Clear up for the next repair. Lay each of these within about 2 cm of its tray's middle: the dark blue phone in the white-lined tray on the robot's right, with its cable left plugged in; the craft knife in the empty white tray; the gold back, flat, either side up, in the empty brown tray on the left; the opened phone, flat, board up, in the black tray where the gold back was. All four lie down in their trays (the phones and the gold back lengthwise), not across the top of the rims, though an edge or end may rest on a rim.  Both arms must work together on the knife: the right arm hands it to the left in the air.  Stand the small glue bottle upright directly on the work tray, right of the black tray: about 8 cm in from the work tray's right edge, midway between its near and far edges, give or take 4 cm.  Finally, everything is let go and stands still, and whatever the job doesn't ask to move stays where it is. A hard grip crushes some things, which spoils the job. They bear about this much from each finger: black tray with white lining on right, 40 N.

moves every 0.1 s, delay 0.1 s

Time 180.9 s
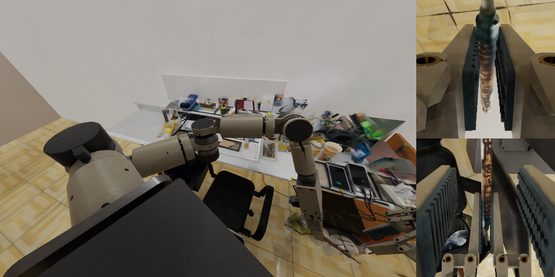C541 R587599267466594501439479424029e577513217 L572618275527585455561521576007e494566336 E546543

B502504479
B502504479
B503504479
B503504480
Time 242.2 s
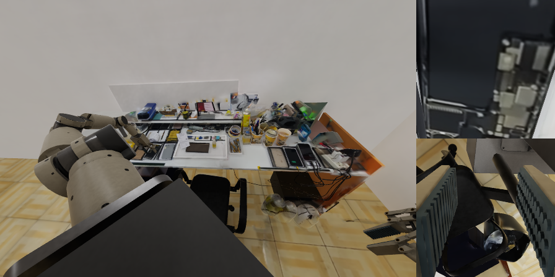C541 R585600268466594501440479423029e576514218 L381677419514598513401512512067e362566354 E546543

L505499517
L505499515
L503500512500500500505
L503500511500500500505
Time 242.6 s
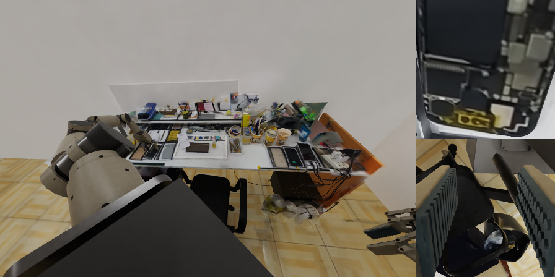C541 R585600268466594501440479423029e576514218 L383677426514598513401512511067e365574356 E546543

L502500507
L501500502
hold
hold
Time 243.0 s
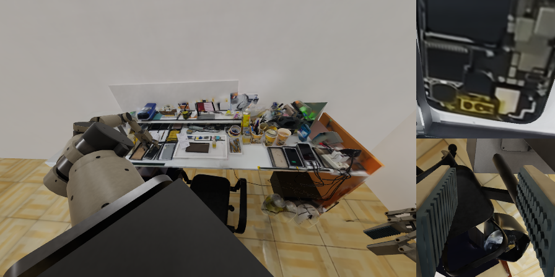C541 R585600268466594501440479423029e576514218 L384677428514598513401513511071e367576358 E546543

hold
L500500500500500500494
L500500500500500500494
L499500500500500500495
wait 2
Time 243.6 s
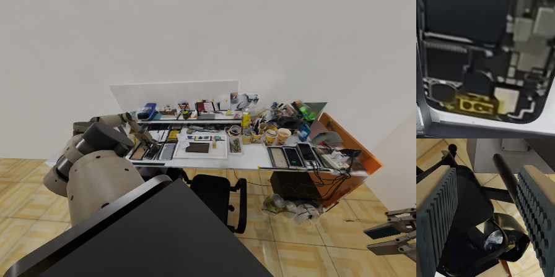C541 R585600268466594501440479423029e576514218 L383677428514598513401513511066e367576358 E546543

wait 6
L499501495
L498501491
L496501487
L495501486
L494501484
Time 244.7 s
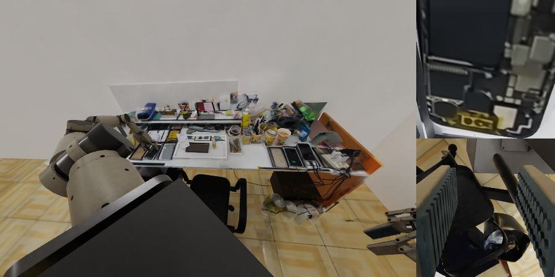C541 R585600268466594501440479423030e576514218 L383677424514598513402513511066e364572356 E546543

L495501483499501501500
L495501483
L497500485
L496501485
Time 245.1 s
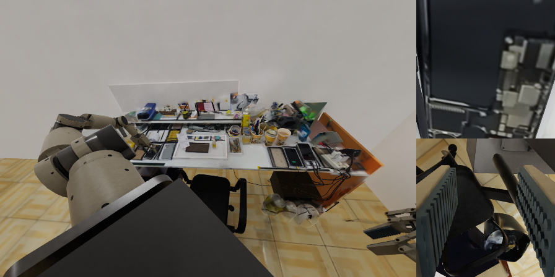C541 R585600268466594501440479423029e576514218 L381677418514598513402513512066e362564354 E546543

L496501486
L497501486
L497501486
L497501488
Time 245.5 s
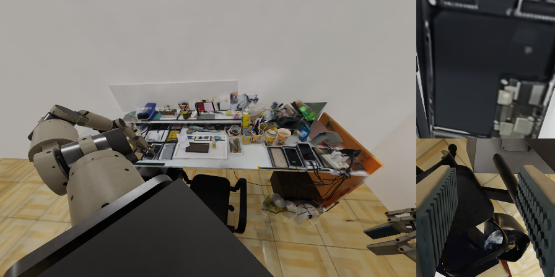C541 R585600268466594501440479423029e576514218 L381677412514598513402513512066e362556354 E546543

L497501490500500502500
L498501495
L499501498500500502500
hold
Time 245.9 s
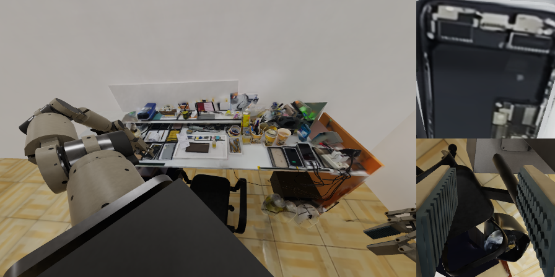C541 R585600268466594501440479423029e576514218 L380678409512598513401510512066e363552355 E546543

hold
hold
hold
hold
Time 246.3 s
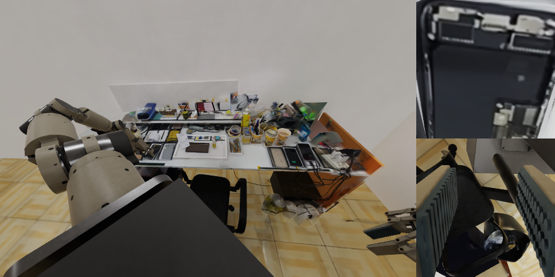C541 R585600268466594501440479423029e576514218 L380678409511598513401510512066e363552355 E546543

hold
L499500498499500501500
L499500497
L500501499500500502500
hold
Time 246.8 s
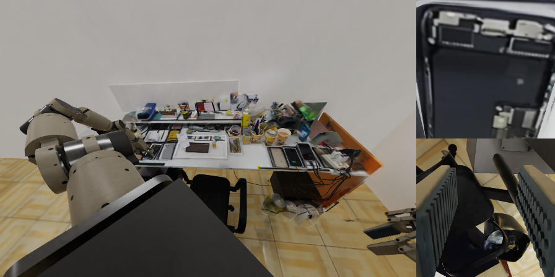C541 R585600268466594501440479423029e576514218 L379678408510599512401508512066e363552355 E546543

L500500500501500501500
L499501499500500502500
hold
hold
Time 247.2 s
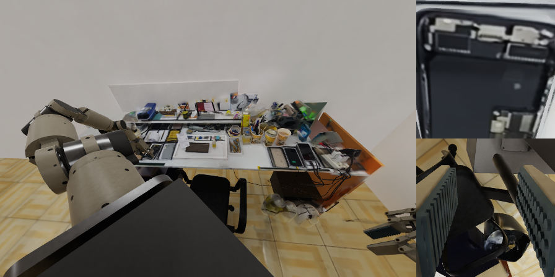C541 R585600268466594501440479423029e576514218 L379678408507599512401506512065e363552354 E546543

hold
hold
hold
hold
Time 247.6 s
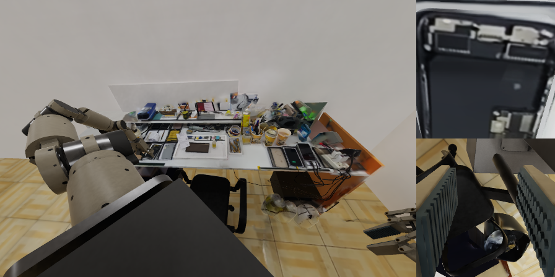C541 R585600268466594501440479423029e576514218 L379678408507599512401506512066e363552354 E546543

hold
L500501500501500501500
hold
hold
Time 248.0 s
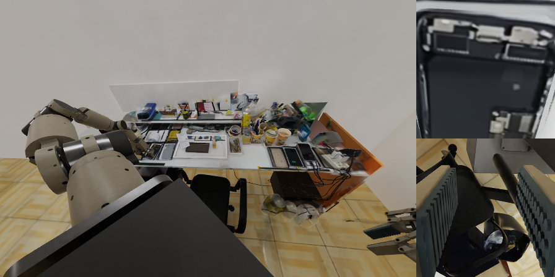C541 R585600268466594501440479423029e576514218 L379678408507599513401505512067e363552354 E546543

hold
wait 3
L500497500
L500493500
L500492502499501501493
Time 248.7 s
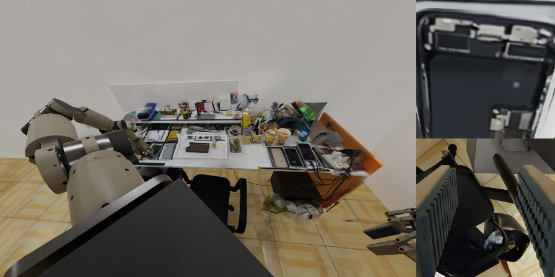C541 R585600268466594501440479423030e576514218 L380677408507599513401505512066e363552354 E546543

L500493503498501501494
L502495506497500502481
L502497507496500504484
L505497510498500502480
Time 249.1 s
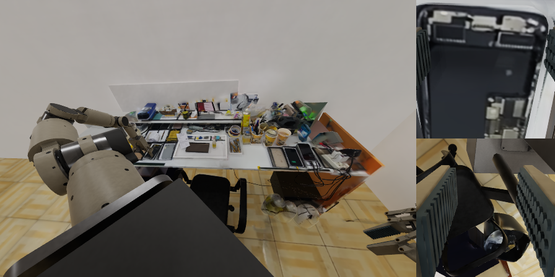C541 R585600268466594501440479423030e576514218 L379675409502600508401501513050e361556353 E546543

L505497509498501501488
L503499505498500501493
L503500503
hold
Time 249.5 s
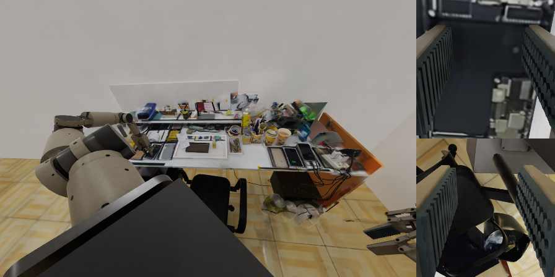C541 R585600268466594501440479423030e576514218 L380674411500600505401500513034e361565353 E546543

hold
hold
L500501501
L500503501501500499500
L500503501
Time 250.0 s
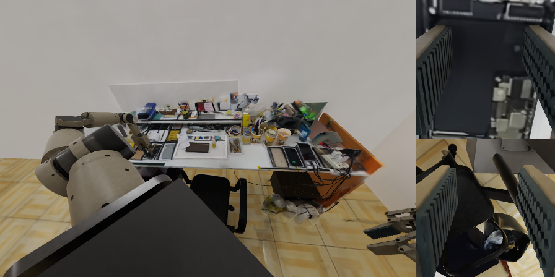C541 R585600268466594501440479423030e576514218 L380674412501600505401500513034e361566353 E546543

L498502499
L500502500
L500502500
L498501500
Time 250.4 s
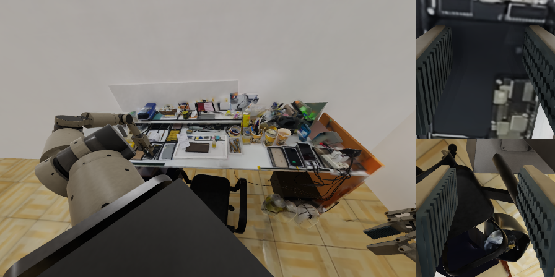C541 R585600268466594501440479423030e576514218 L380675412501600506401501513034e361565353 E546543

L497501500500501500500
L497501500
L497501500499502500500
L498501500
